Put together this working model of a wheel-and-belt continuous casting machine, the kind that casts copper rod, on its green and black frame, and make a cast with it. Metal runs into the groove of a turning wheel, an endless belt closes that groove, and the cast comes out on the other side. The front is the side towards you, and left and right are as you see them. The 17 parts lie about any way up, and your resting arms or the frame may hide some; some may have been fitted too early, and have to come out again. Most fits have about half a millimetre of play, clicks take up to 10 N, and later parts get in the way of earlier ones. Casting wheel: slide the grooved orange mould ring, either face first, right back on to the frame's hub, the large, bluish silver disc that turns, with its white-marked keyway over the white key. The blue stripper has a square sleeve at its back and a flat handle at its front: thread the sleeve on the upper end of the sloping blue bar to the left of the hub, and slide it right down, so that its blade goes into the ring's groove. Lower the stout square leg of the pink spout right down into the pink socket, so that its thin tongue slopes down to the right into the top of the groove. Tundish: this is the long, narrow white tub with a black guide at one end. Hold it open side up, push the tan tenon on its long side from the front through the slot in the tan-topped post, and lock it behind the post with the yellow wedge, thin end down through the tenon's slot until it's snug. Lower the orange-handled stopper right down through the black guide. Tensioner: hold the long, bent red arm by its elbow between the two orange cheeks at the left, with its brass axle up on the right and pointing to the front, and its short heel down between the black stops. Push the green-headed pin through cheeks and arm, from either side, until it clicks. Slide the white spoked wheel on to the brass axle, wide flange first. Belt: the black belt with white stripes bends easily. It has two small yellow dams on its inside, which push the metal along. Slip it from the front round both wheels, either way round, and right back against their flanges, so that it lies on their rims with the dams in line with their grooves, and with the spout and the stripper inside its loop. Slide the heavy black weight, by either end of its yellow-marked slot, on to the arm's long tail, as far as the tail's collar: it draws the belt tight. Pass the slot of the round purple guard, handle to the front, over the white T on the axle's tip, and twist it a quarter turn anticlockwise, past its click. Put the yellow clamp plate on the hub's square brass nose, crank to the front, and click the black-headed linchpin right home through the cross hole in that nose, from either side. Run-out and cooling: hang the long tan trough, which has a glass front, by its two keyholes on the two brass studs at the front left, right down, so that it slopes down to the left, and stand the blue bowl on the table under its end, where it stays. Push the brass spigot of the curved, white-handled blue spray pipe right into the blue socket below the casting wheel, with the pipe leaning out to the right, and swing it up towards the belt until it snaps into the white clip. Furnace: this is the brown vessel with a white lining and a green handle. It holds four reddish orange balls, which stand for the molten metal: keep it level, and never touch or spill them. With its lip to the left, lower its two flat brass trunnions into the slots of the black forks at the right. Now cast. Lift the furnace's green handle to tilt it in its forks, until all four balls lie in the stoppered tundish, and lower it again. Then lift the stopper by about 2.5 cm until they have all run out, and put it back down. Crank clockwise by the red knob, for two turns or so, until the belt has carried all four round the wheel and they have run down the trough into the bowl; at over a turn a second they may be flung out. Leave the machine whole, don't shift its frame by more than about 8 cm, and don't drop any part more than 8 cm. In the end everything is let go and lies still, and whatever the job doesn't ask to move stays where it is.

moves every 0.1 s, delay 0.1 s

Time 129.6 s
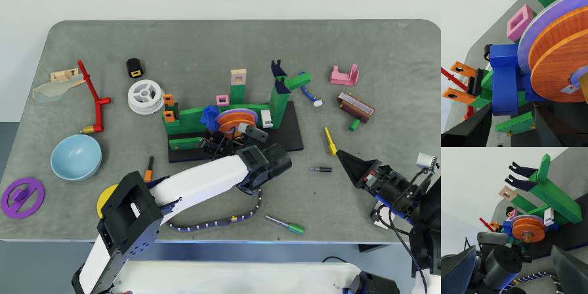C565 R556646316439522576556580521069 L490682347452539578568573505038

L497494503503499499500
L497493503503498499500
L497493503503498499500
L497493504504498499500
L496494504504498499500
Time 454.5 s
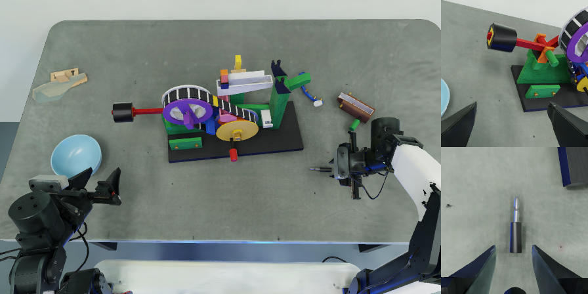C565 R571709331464591520507481598032 L434664316526544586595470487069

R498508503
R498508502
R500505501500500499468
R501503501500500499468
R502502501501501499481
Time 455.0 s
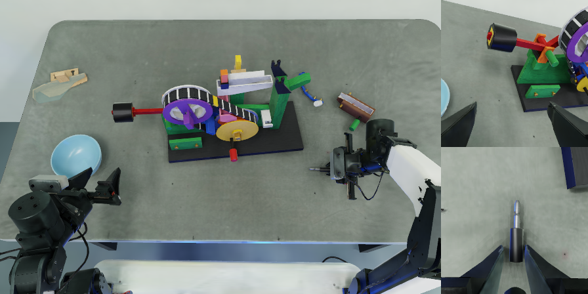C565 R570712332463591519507482598012 L434664316526544586595470487069

R502501501501501499489
R502501501500500499489
R501501500500500499489
hold
hold
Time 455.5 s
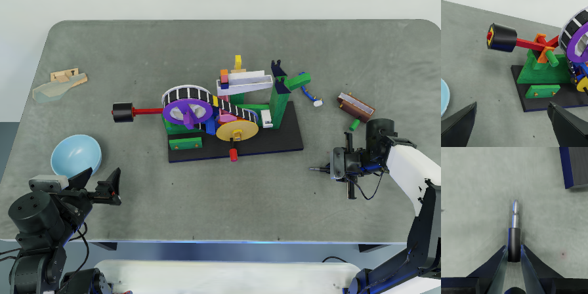C565 R570712332463591520507481598012 L434664316526544586595470487069

R502501500
R501501500
R501501500
R502501500
R501501500
R501501500
R502501500
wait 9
R501493500
R501484499
R493477502505498500490
R485476505509496500490
R476478508514493499490
R473481510517492498490
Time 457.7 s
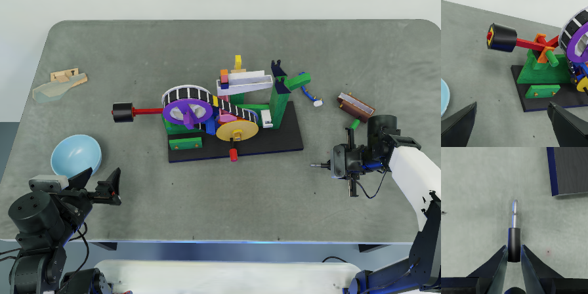C565 R568704333466590527502472596012 L434664316526544586595470487069

R471482512520492498490
R471483514521492498490
R471482515521492498490
R471481516521491498490
R471481515521491498490
